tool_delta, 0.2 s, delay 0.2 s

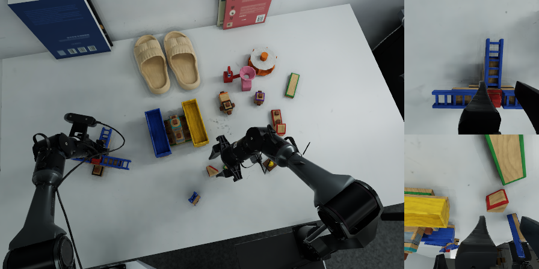R 50 861 160, -47 86 -19, 36 -1 -93, 53. L -332 843 218, 6 96 26, 98 -1 -19, 47. Camera 930, 0 96 29, 100 0 0

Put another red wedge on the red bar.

R504501503501501500501 L500500500500500500501
